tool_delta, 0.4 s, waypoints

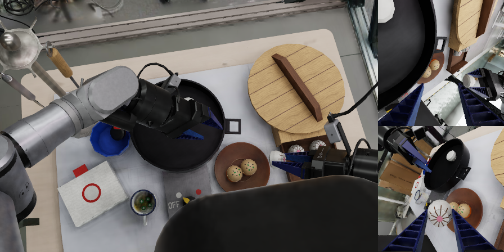R 213 792 139, -88 41 25, 48 71 51, 44. L 51 797 207, 73 68 -9, 68 -70 22, 62. Camera 967, 0 96 27, 100 0 0

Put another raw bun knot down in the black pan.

R515466533518523518456 L478510504483493469501
